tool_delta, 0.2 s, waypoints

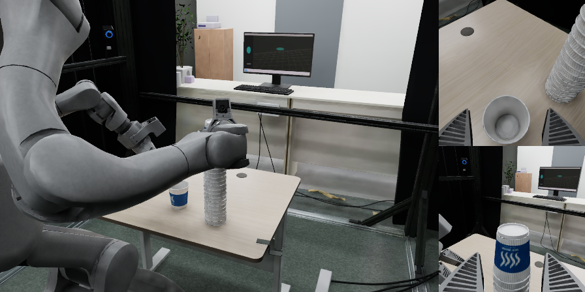R -11 334 958, -10 26 96, 99 -1 10, 81. L -167 541 1118, 58 79 22, 36 -1 -93, 97. Camera 682, 0 36 93, 100 1 0

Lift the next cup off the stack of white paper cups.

R500500500500500500502 L500498499501500501501
